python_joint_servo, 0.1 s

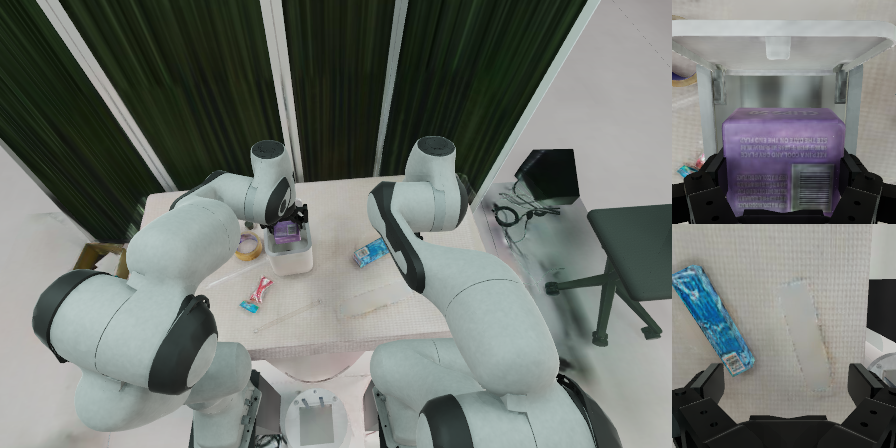R joints 1 -40 0 -153 0 112 44, 330 -246 299, -2 0 -100, -100 -2 2, 85. L joints 7 -14 -29 -143 -9 131 -68, 411 79 222, 0 -1 -100, 13 -99 1, 66. Camera -141 -44 1125, 53 -2 -85, -3 -100 0
right.servo_j([0.012, -0.692, 0.002, -2.677, 0.005, 1.963, 0.768])
right.gripper.move(0.085)
left.servo_j([0.124, -0.246, -0.509, -2.501, -0.163, 2.280, -1.187])
left.gripper.move(0.066)

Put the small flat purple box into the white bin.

left.servo_j([0.131, -0.223, -0.509, -2.504, -0.154, 2.304, -1.186])
